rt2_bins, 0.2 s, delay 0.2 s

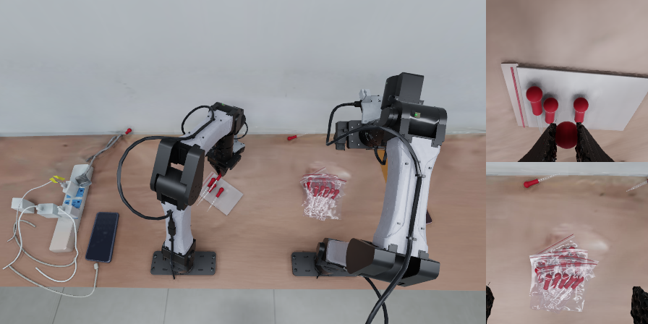R 274 -259 301, 46 2 -89, 1 -100 -2, 94. L 287 109 74, -23 12 -97, -52 -86 2, 16. Camera -105 28 859, 48 1 -88, 1 -100 -1

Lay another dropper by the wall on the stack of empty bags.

0 128 128 128 128 128 128 0 126 129 111 133 134 128 255
